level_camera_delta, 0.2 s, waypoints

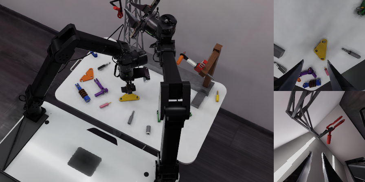R -26 766 912, -73 -17 66, -55 71 -43, 26. L -37 1165 839, 4 100 3, 15 3 -99, 64. Camera 1233, 0 82 57, 100 0 0

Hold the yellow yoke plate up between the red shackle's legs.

R500500500500500500501 L502501492497502504501
